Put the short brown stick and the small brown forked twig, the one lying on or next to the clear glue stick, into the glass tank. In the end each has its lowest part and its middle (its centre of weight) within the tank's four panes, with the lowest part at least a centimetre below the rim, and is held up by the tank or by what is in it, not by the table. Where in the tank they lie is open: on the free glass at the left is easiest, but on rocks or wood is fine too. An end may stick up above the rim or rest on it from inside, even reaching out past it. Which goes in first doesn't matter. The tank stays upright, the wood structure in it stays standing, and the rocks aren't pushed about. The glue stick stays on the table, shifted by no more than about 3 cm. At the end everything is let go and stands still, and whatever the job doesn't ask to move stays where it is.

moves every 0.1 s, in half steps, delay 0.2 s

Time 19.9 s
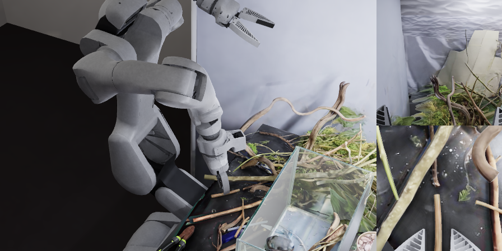C538 R531816570517598505530500405025e490680501 L561722645583536456453500412119e425732701 E500530

R500504500
R500506500
R500508500
R500508500
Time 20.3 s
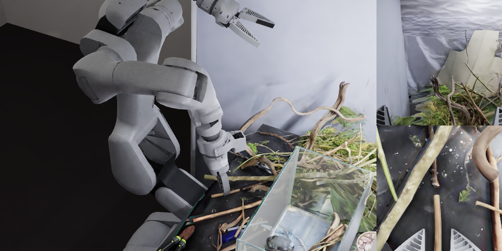C538 R531817570517598505530500405025e490680501 L561722645583536456453500412119e425732701 E500530

R500506500
R500506500500498500500
R500506500
R500506500
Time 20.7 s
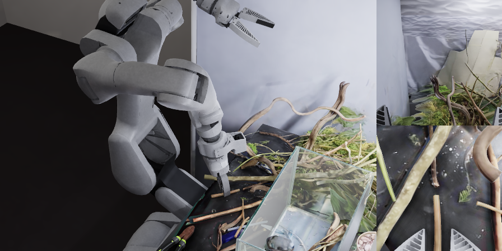C538 R531818570518598505531500405025e490681501 L561722645583536456453500412119e425732701 E500530

R500506500
R498506501
R498506501
R500508500
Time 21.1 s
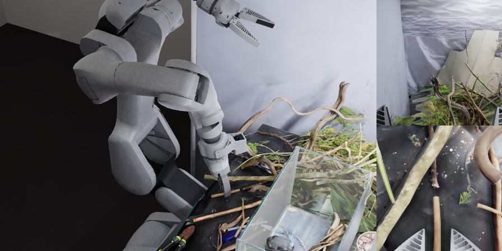C538 R532819570517598505531500405025e491682501 L561722645583536456453500412119e425732701 E500530

R500506500
R500506500
R500506500
R500506500
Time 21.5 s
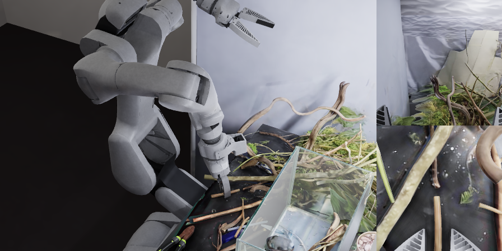C538 R532820570517598505531500405025e491682501 L561722645583536456453500412119e425732701 E500530

R500504500
R500504500
R499504498
hold
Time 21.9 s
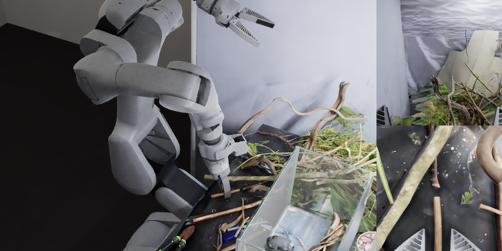C538 R532821570517598506531500405025e491683502 L561722645583536456453500412119e425732701 E500530

hold
R500500500
hold
R500498500
R498496501
R497494499
R499496498
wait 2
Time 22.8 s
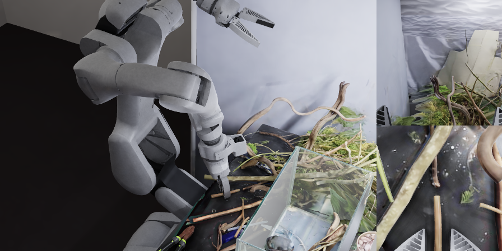C538 R532821570517598506531500405025e491683501 L561722645583536456453500412119e425732701 E500530

hold
R500498500500500500475
R500498500500500500475
R498498501500500500493
R498498501500500500494
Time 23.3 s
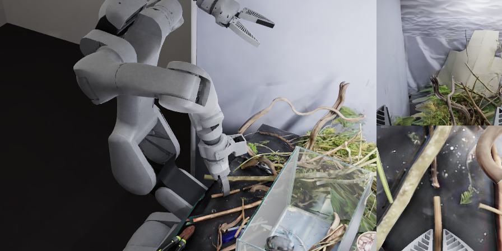C538 R532820570518598506531500405007e491683501 L561722645583536456453500412119e425732701 E500530

R500498500500500500494
R502498499500500500494
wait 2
R499472498
R497444499497500499494
R499410498496500493494
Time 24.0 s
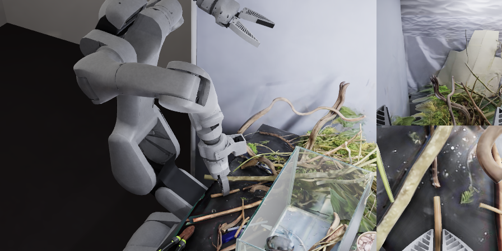C538 R531819569517598505531500405007e490680501 L561722645583536456453500412119e425732701 E500530

R501392493494498488494
R517386480498498487494
R531388468503498487494
R545392461507498487494
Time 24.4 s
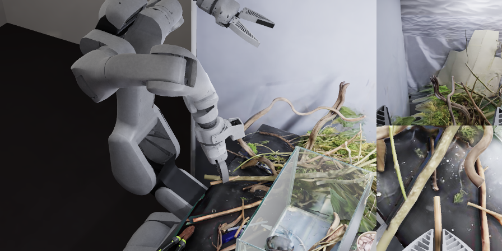C538 R531800568522597504532496405007e481669499 L561722645583536456453500412119e425732701 E500530

R551396456510496488494
R557400448510496488494
R556400447510498488494
R556404447511498490494
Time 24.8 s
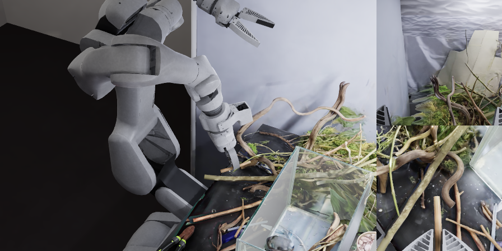C538 R540780561529595511534500406007e464662493 L561722645583536456453500412119e425732701 E500530

R557408444509496491494
R561414439506496495494
R565418438506496495494
R567428434505496497494
